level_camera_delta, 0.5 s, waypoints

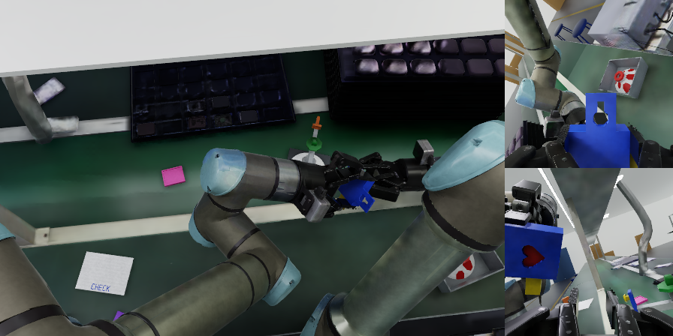R 215 838 378, -99 -10 -10, -13 36 93, 32. L 208 752 312, 86 50 10, -38 75 -54, 63. Camera 1024, 0 90 43, 100 0 0

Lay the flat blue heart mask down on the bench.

R533437461484482519500 L500500500500500500490
